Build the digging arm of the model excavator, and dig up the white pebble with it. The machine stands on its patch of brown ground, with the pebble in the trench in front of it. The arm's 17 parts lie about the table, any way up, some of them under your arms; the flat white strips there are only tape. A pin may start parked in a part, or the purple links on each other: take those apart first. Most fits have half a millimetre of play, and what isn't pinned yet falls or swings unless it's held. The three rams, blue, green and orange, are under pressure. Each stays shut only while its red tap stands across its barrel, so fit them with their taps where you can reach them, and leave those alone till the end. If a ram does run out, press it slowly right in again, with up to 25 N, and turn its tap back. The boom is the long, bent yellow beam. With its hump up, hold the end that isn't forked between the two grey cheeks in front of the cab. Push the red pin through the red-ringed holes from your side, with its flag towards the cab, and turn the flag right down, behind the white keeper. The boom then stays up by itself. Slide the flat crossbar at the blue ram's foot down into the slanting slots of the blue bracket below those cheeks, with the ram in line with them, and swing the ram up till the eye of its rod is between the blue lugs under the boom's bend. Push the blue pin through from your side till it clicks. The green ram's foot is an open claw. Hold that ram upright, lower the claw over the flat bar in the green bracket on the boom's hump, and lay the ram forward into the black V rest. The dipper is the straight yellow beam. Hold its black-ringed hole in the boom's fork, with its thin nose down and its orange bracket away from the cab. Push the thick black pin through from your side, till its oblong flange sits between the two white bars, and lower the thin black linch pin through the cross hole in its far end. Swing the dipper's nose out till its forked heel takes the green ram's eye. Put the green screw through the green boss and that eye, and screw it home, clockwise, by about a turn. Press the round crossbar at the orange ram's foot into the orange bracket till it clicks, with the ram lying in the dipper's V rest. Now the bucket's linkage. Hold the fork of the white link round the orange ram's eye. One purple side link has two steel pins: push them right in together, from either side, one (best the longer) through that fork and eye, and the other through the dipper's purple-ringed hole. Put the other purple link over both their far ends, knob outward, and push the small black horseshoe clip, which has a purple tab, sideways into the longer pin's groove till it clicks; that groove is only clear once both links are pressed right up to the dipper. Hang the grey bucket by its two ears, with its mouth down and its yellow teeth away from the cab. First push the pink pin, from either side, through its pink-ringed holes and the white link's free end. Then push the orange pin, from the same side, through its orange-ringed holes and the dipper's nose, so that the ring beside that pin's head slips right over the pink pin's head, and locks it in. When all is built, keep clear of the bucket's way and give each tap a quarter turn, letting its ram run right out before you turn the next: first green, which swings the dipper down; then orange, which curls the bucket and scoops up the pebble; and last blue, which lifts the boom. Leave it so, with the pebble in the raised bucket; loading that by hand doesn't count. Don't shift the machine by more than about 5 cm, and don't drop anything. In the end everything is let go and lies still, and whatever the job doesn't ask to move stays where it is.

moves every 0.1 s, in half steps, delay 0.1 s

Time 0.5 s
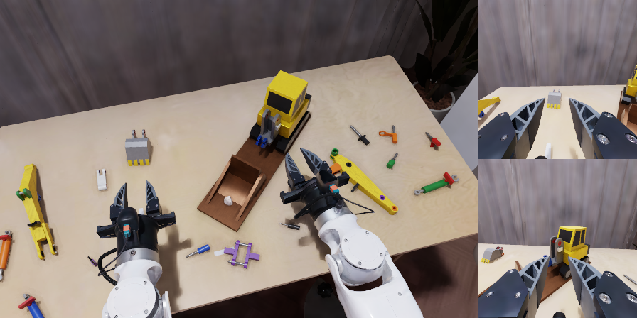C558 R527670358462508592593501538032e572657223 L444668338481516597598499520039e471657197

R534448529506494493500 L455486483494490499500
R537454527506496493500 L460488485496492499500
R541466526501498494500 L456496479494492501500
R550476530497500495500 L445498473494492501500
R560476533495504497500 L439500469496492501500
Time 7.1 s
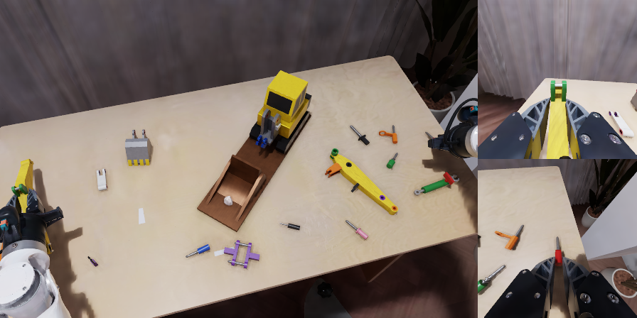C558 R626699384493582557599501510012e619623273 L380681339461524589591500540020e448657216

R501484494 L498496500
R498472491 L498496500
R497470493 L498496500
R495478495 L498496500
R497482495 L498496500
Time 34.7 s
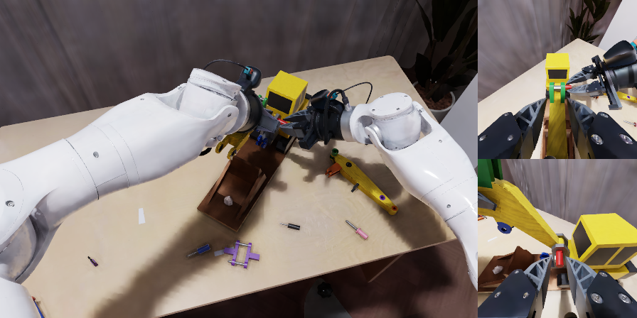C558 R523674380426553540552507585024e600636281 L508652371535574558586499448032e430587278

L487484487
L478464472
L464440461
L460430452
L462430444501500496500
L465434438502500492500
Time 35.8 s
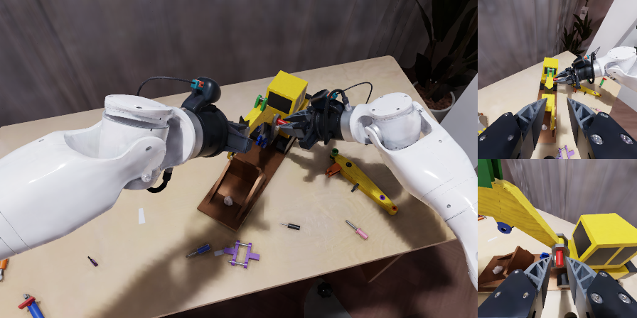C558 R523674380426553540552507585024e600636281 L497631344549564559584481450032e407584253

L458516445498486481500
L450522451498484483500
L447526453497482487500
L444534458496480491500
L443534462496480493500
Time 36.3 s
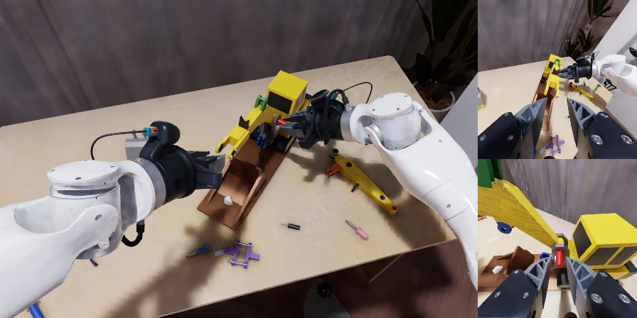C558 R523674380426553540552507585024e600636281 L486635331551556565586467461032e399590233

L440538465495478495500
L440538467495478495500
L442540466492480498500
L442540468492480500500
L441540470494480501500
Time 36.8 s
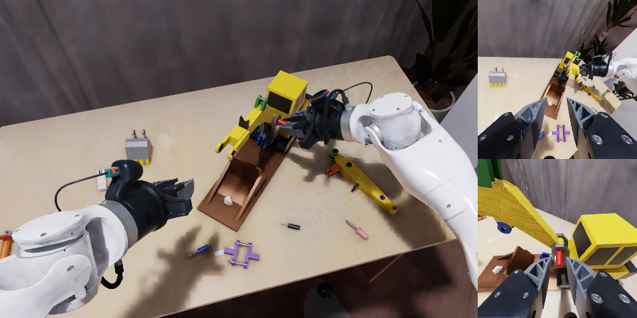C558 R523674380426553540552507585024e600636281 L472643323541556572590462478032e397591217

L441542470494478501500
L442542468491478502500
L442542468491480502500
L442542468491482502500
L444544466491482504500
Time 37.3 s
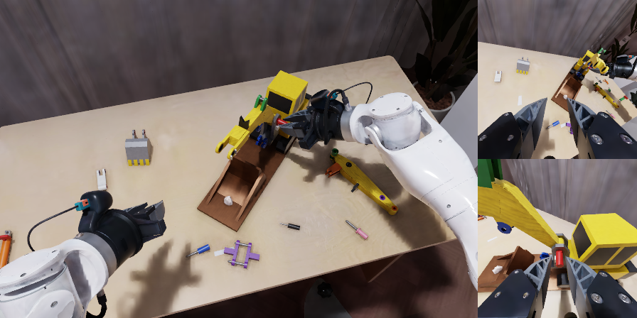C558 R523674380426553540552507585024e600636281 L458652316528560575592462496032e398590205

L444542466490480506500
L445542462488482505500
L447540463490482506500
L445540462490482506500
L448542459488484505500
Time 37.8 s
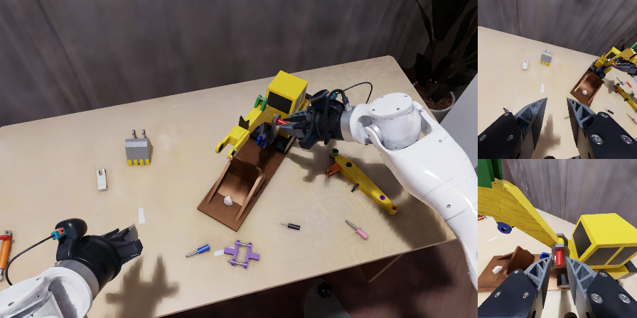C558 R523674380426553540552507585024e600636281 L445661308513567573593466514032e400589197

L446542459488482505500
L446542459488482505500e506480485
L447540457488484507500e505480487
L445540454488484507500
L445538456490482508500
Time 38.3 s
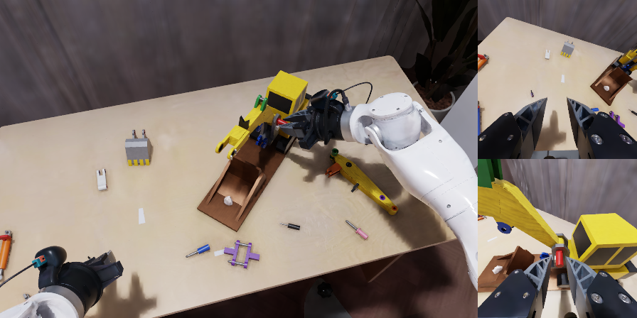C558 R523674380426553540552507585024e600636281 L432671298499574568591473530032e401585192

L446540452488482509500
L448538451488484509500
L448536451488484507500
L446538450488484507500
L446536448488484509500
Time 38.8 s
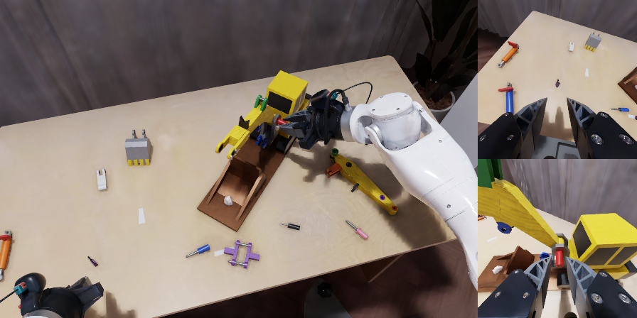C558 R523674380426553540552507585024e600636281 L421679288486578561588482544032e402583189

L447536446486484509500
L449534447486484509500
L452532450488484507500
L469522464493490504500
L473518467493490504500
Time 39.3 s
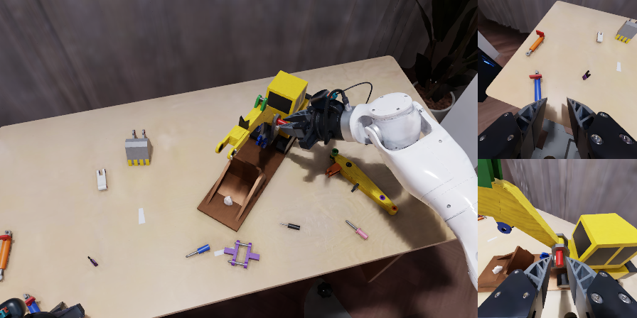C558 R523674380426553540552507585024e600636281 L410686278474582551583492555032e403582188

L469518468493490504500
L470518468493490504500
L476516472495490505500e498492508
L485512478495494503500e498494508
L487512487
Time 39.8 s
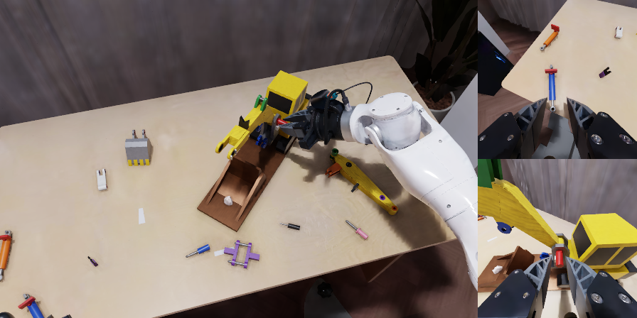C558 R523674380426553540552507585024e600636281 L405690272468583545579497561032e403582189

L484512490498496501500
L486514490498494501500
L488516489496496501500
L488516491496496501500
L488514491
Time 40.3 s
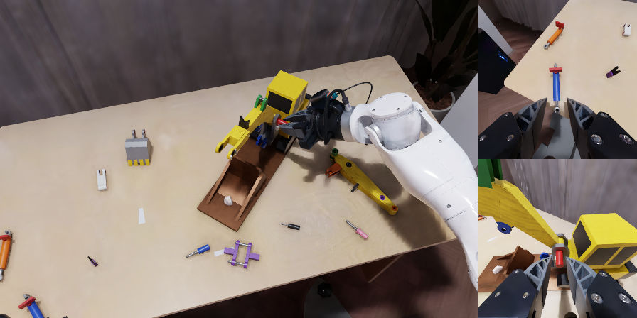C558 R523674380426553540552507585024e600636281 L403692271466583544578498563032e402582190

L492510490
L494506490
L496504493
L496504493
L496504493
L496504493
L496504493
L496504493
L497502495
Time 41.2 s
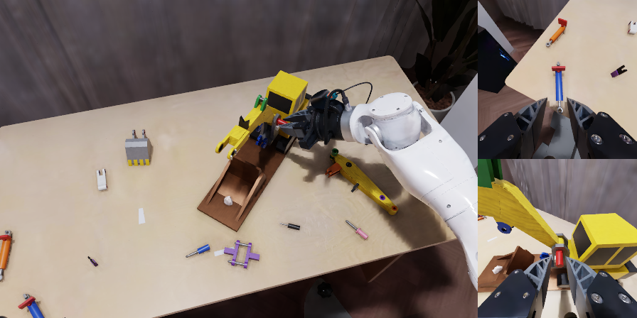C558 R523674380426553540552507585024e600636281 L402693270466584543577499564032e402583191

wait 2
L496514507
L494528517500496500500
L493538521
L491540520499498498500
L492532517
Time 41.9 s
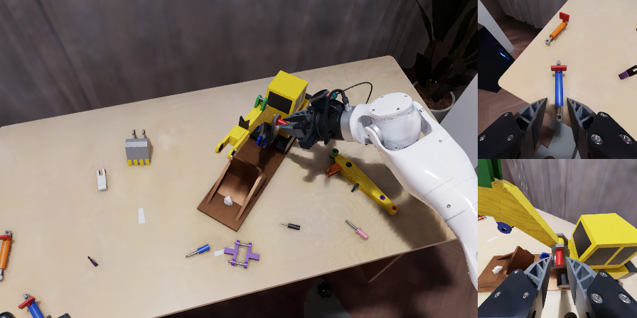C558 R523674380426553540552507585024e600636281 L400699273465584542576499566032e400587196

L492522515
L498512508
L501504502
L502500500500500500467
L502500500500500500467
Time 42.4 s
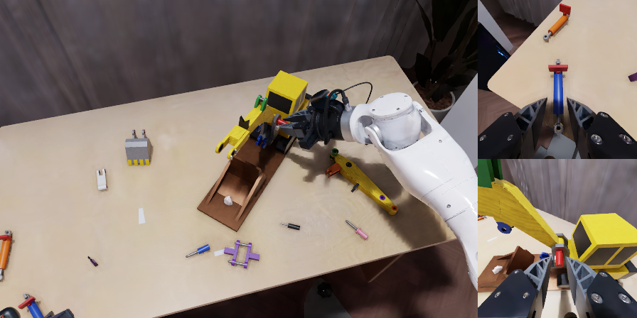C558 R523674380426553540552507585024e600636281 L398703275465584541575499566025e399590200

L502500500500500500482
L502500500500500500485
L502500500500500500485
L502500500500500500485
L502482500
L502462500
L499448506
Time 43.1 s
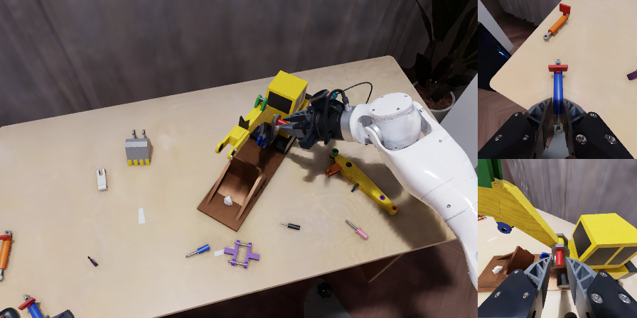C558 R523674380426553540552507585024e600636281 L399701275465585540575499566016e399589199

L499446506
L499466504
L497486503
L500496502
L499496504
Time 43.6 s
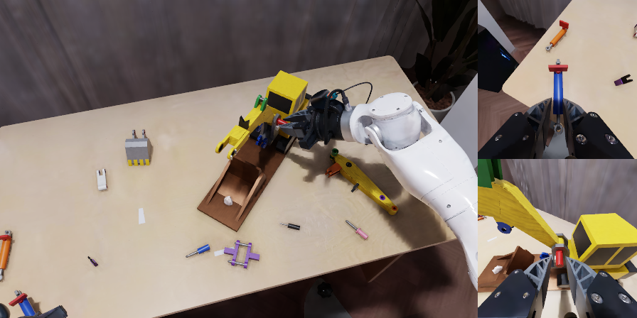C558 R523674380426553540552507585024e601636280 L399693275465584541575499566016e401585194

L499496504
L499496504
L500496502
L500496502
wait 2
R519486490500500500510 L507490512497508503490
R536474480500500500510 L518482521492514506490
R530470468510498494506 L529472534489520510490
R516474457519496490500 L534468539487526513490
R491484442523492489500 L537466542485530513490
R475492439526492488500 L537468542485530513490
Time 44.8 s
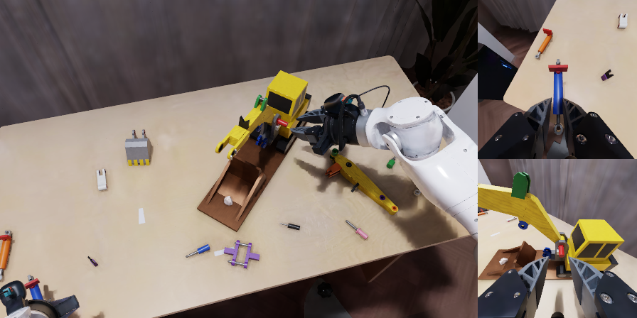C558 R529668374428553545551497586033e609635273 L404688280464586537585513552016e399587198

R459498437523490489500 L535468541485530513490
R455498440520490492500 L534470537483532512490
R452498443518492494500 L531470536483532512490
R449498445515492495500 L531472536483530512490
R446496448515490499500 L529472536483530512490
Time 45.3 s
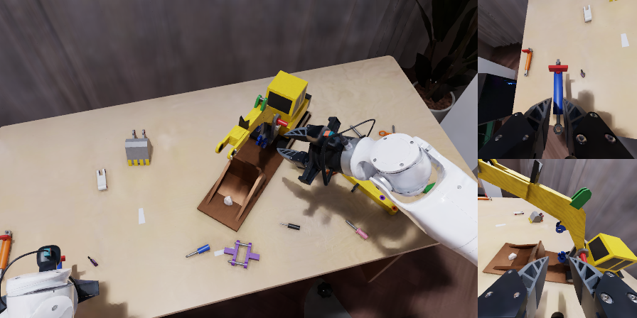C558 R518666359430549551544473586034e613636264 L413680289463588531593533519016e398592208

R444496450514490501500 L526472537483532512490
R444496452512492501500 L522472536483530512490
R442494451512492501500 L525474535483530510490
R441492453512492503500 L525474535483530510490
R441492453511492505500 L523474532483530510490
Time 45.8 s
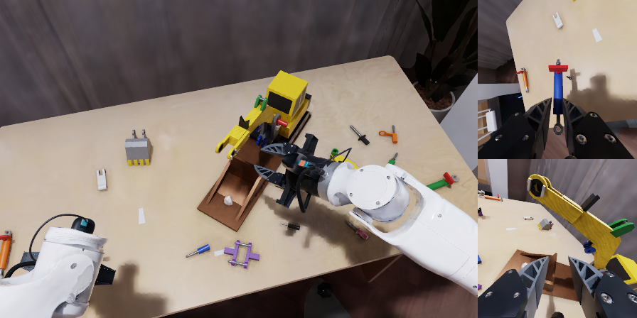C558 R506665349427543553539463584034e612639261 L419674296462589526590542488016e397594220

R441490453509492504500 L523472534481532510490
R441490453509492506500 L519474531481532510490
R442488458509494506500e473526485 L513466532478534515490e536340601
R442490458509494506500e471528485 L502458535477536519490e558326602
R440488457508494508500 L496454536477536519490e578336588
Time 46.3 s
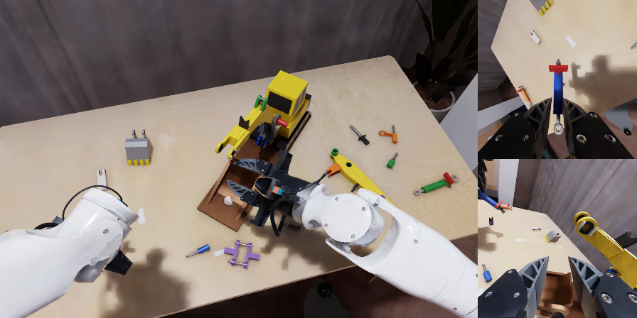C558 R492662339422535553536455582034e606644259 L428669302464591521580541456016e402578238

R440488457508494508500 L496458536482530516490
R440486459506494510500 L507466532481530512490
R439486461506494510500 L511468533481532512490e587418549
R441484463508494510500 L510466537481532512490e583434540
R438486465508496510500 L512466536479530509490
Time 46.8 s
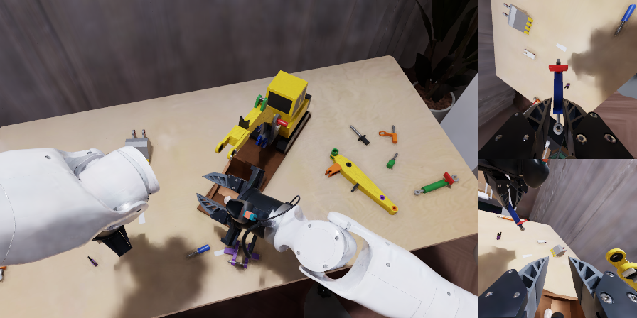C558 R478659330418525551536452580034e599649257 L431660310461591515557537426016e422549254

R438486467508496508500 L516466539482530508490
R438484467508496508500 L519464541482530508490e590456527
R439482473508498510500 L519464541484526507490e601454526
R438484475508498510500 L509464539486522507490
R460492485505498505500 L503478523492512506490
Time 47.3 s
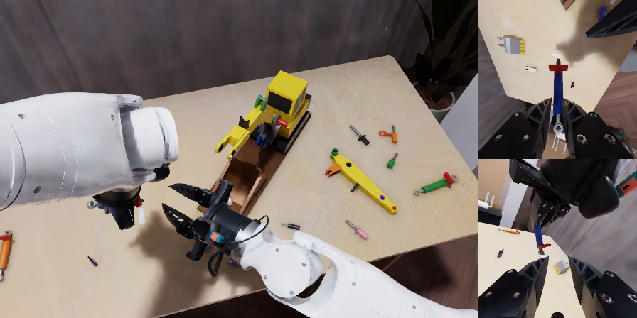C558 R462654323415514552538448577034e589654257 L437652319460591509533524409016e441539261

R465494490503498503500 L502484519497508503490
R465490494505500503500 L505486515493508503490e544488506
R463490491505498505500 L502484517495506503490e548488505
R471492493 L499486514497506503490
R478496499504500501500 L498492508
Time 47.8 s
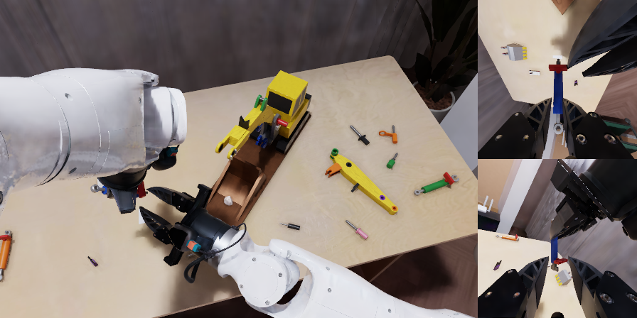C558 R454653321415509551539447575034e581656258 L439649323459591508525519405016e451536263

R481496502 L497496503
R483498502
R483496502
R483498502 Le515496499
R483498502 Le516496500
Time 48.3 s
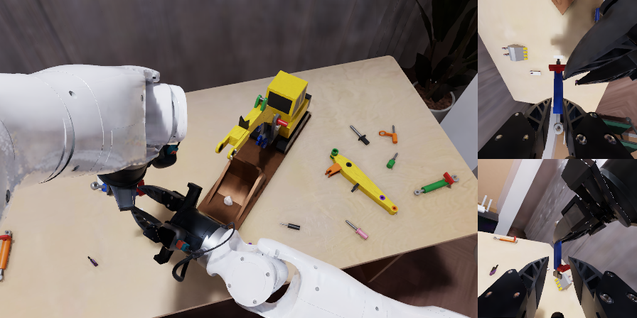C558 R450652322415508552540446574034e578657259 L439648324459591508524519405016e452536263

R489498502
R494498501
R496498499
R497498497
R497498497
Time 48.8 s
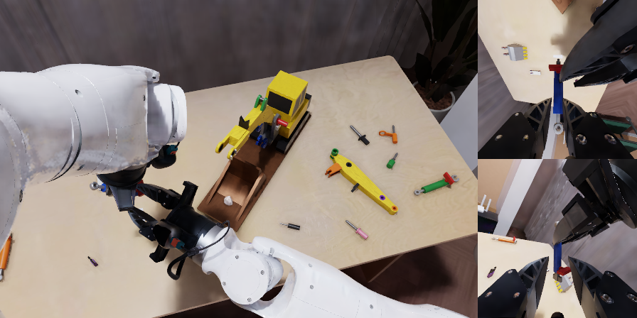C558 R448652322415508552540446574034e576657260 L438648324458591508524519405016e454535263

R497498497
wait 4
R488502507501500502500
R478504515
R485502513
R488500509
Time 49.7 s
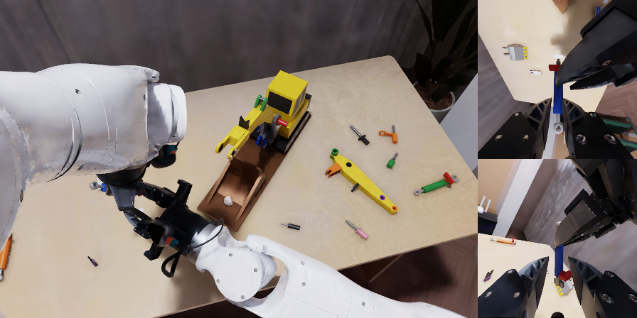C558 R445653324415507552540445574034e573657260 L438648324458590508524519405016e454535263

R486500509
R486500509
R486500509
R490500506
R491500504
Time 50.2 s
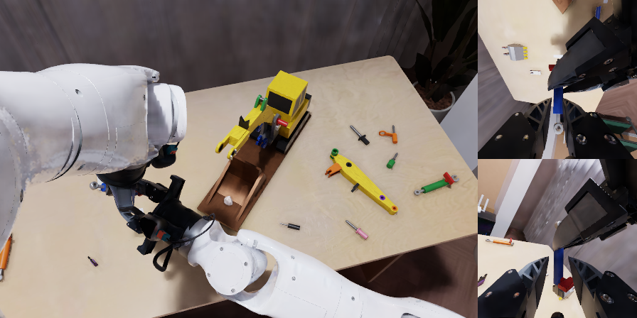C558 R442653326415507552540445573034e569657262 L438648324458590508524519405016e454535263

R488502505
R488500505
R493500504
hold
R500500500500500502466
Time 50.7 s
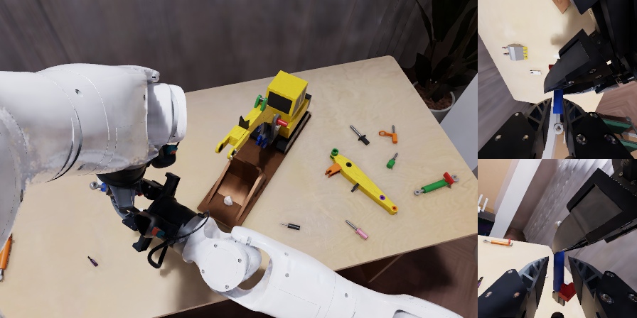C558 R440653327415507552540445573034e567656263 L438648324458590508524519405016e454535263

R500500498500500502466
R500500500498500500481
R500500500498500500485
R500500500500500500485
R500500500500500500485
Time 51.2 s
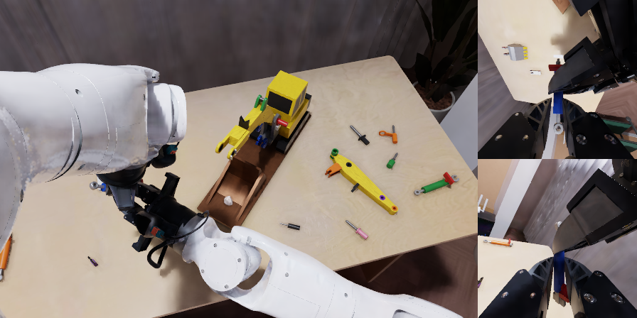C558 R440653327415507552540445573016e567656263 L438648324458591508524519405016e454535263

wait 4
L500500500500500500514
L500500500500500500514
L500500500500500500511
hold
hold
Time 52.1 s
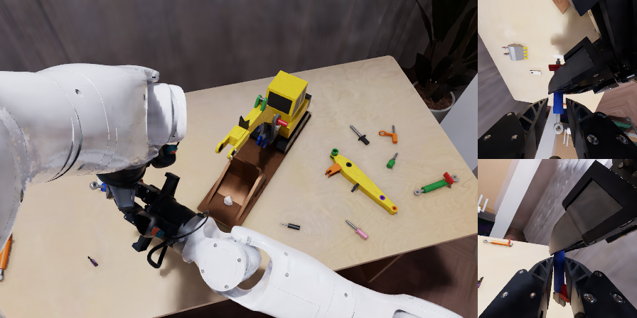C558 R440653327415507552540445573016e568656263 L438648324458591508524519405028e454535263

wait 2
R521508505498500500490
R541516510497502497490
R556522517493502494490
R556522515492500492490
R559520518492502490490 L511478498500500500506
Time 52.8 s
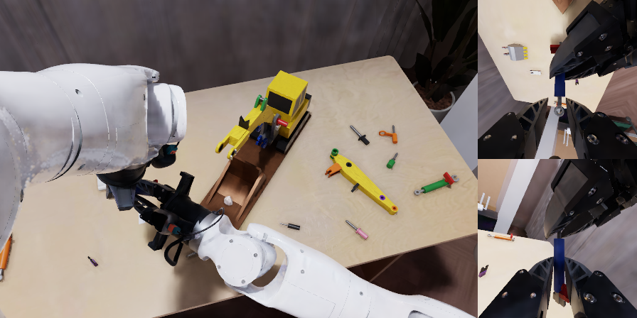C558 R447656329415511551539447576016e574656263 L438648324458591508524519405028e454535262

R558522514488500489490 L521456497500500500506
R557522511485498484490 L523456499501510494500
R556522513482498481490 L516468500501520488500
R545516509479494483490 L509480496502526484500
R536514504479492483490 L505488495502528482500
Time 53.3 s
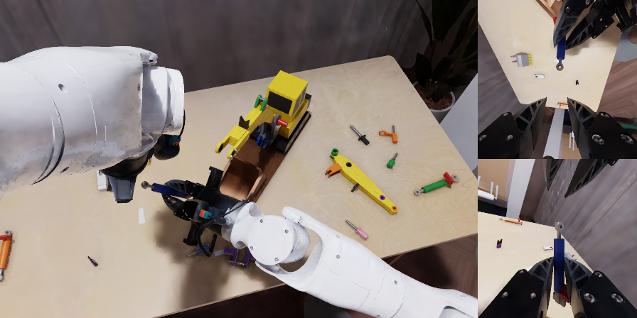C558 R461664331417531546529454584016e584653264 L443639324465593512515519403033e453531256

R515508497480490487490 L500496492503528480500
R498502491483490492490 L499498494503530480500
R484500488487492493490 L497502493504530482500
R473498485491492496490 L499504494506530483500
R480496489496494499490 L500506492505528481500
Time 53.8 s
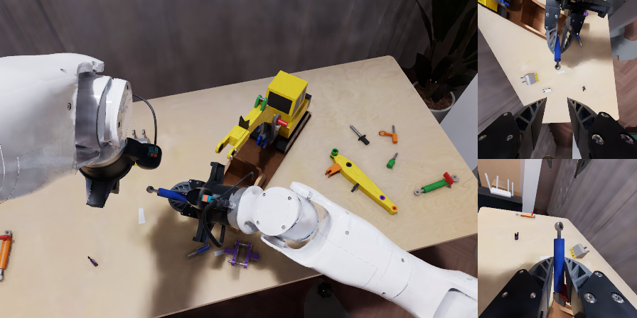C558 R462666329417546532517466593016e584651270 L443638324486596523489522403033e442529247

R494500499 L499506494507528481500
L499508494508530481500
L502510492507530481500
L501510494508528481500
L501510496510528482500e444532475
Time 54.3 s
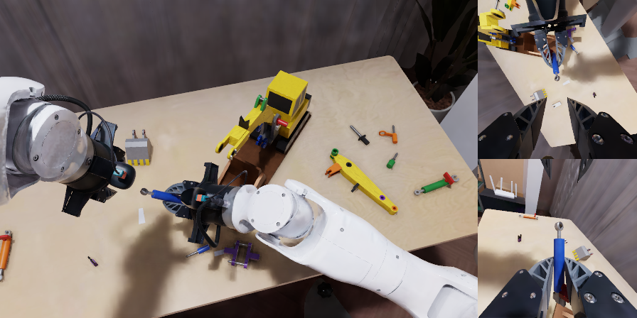C558 R461666328417546531516467593016e583650272 L444640323512594531465534413033e428534239

L501512494510528482500e444536476
L503514497510528482500
L503516497512528482500
L503516497512526482500
L505518497512526482500
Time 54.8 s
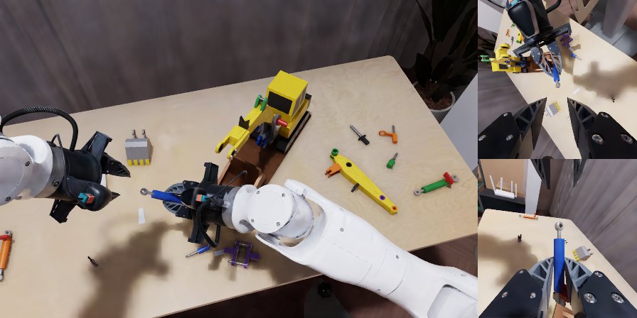C558 R461666328417547531516467593016e583650272 L445642323534588535450548428033e417542234

L508520500514528483500
L512524501514526483500
L516524502514526483500
L518524502514522485500
L516522504511514488500
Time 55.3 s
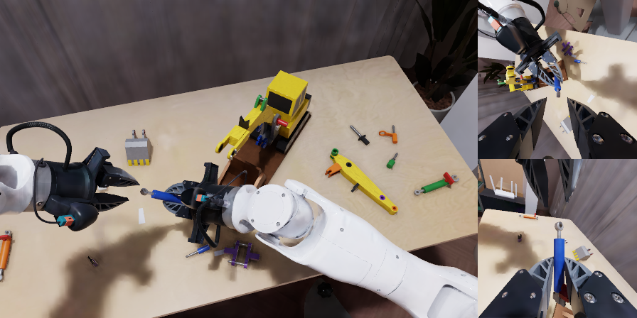C558 R461666328417547531516467593016e583650272 L448648323555576534442564450033e408554234

L514516501506510491500
L512512503503506495500
L509512504
L509512504502502499500
L511510505
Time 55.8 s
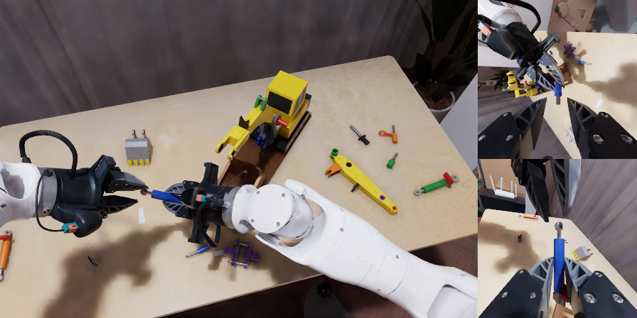C558 R461666328417547531516467593016e583650272 L451651324561571534442570457033e406560236

L512510503
L510508502500502500500
L506504499
hold
hold
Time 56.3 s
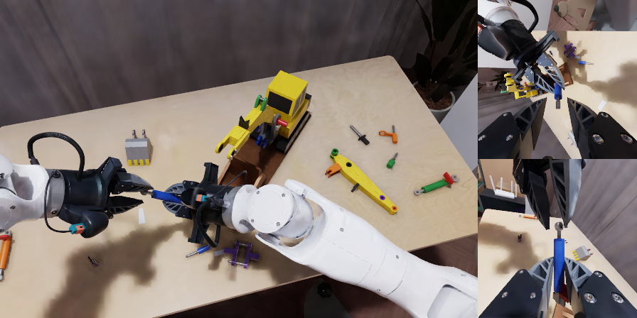C558 R461666328417547531516467593016e583650272 L453653324561571534442570458033e406561239

hold
L509510504
L517520508
L513518505
L511514505
L513514507502500500500
L513514505
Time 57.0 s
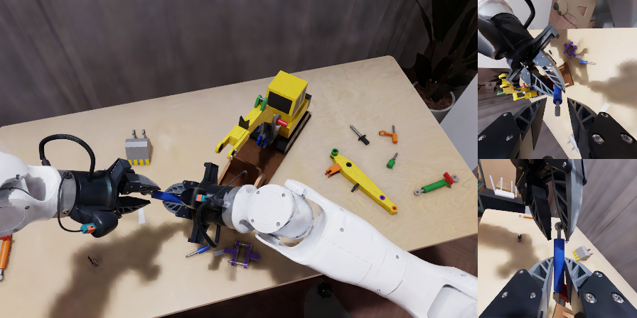C558 R461666328417547531516467593016e583650272 L456657326561571534442570459033e407562242

L512512503
L508508502
L508508502
L509508504
L511510505
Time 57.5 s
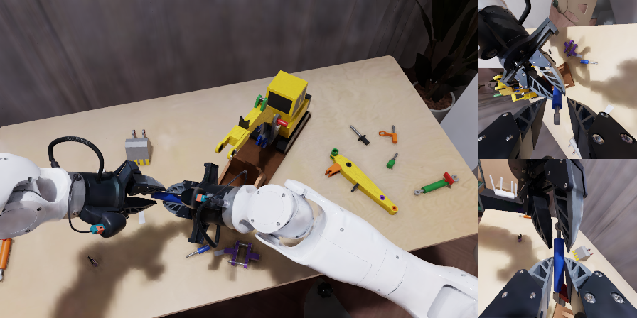C558 R461666328417547531516467593016e583650272 L458660327561571534442570459033e407563244

L505506503
hold
hold
L502500500500500500466
L502500500500500500466
